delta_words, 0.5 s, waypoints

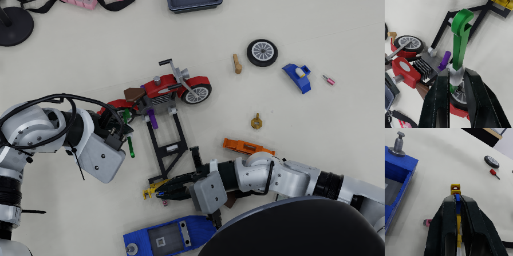R -51 633 116, -95 24 -18, -27 -45 85, 5. L -110 584 203, 58 79 21, -54 56 -63, 13. Camera 684, 0 94 34, 100 0 0

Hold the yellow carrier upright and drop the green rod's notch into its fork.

R left 5 up 6 away 14 tipnear 16 tipright 5 close 5 L right 2 down 17 near 10 tipaway 16 tipleft 6 close 13
